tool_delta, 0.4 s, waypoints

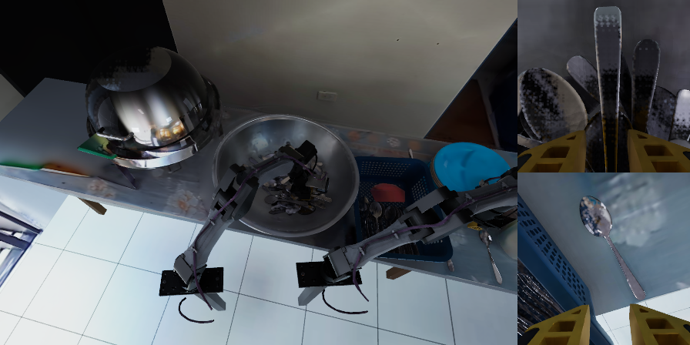R 645 808 325, 3 100 3, 83 -1 -56, 22. L 179 910 486, 46 87 -16, -32 -1 -95, 23. Camera 961, -2 84 54, 100 2 0

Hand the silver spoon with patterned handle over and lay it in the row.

R500497502501499500503 L500500500501500500496
